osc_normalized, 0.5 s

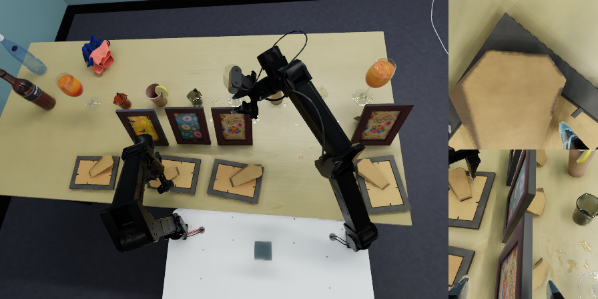R 392 91 224, -9 80 -59, 99 1 -14, 51. L 196 377 26, -4 4 -100, 85 53 -1, 82. Camera -14 11 943, 33 14 -93, 5 -99 -13

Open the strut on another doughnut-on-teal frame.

[-0.005, 0.000, -0.003, -0.005, 0.010, -0.004, -0.17, 0.000, 0.000, 0.000, 0.002, -0.003, 0.001, -0.86]
